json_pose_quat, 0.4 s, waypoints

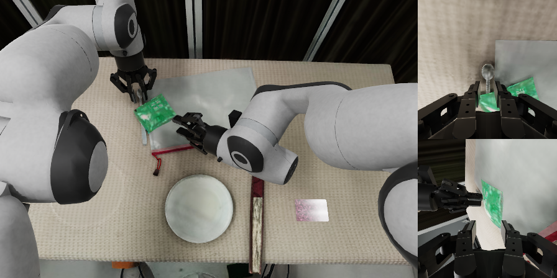R 518 56 65, 47 78 -41, -41 -22 -89, 37. L 627 189 25, -42 -7 -91, 17 -99 0, 22. Camera 188 -16 860, 35 -1 -94, 3 -100 2
{"right": {"position": [0.518, 0.056, 0.065], "rotation": [0.538, -0.776, 0.320, -0.079], "gripper": 0.037}, "left": {"position": [0.627, 0.189, 0.025], "rotation": [0.019, 0.973, 0.084, -0.215], "gripper": 0.022}}

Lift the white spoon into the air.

{"right": {"position": [0.519, 0.056, 0.065]}, "left": {"position": [0.629, 0.188, 0.023], "rotation": [0.021, 0.973, 0.086, -0.216]}}
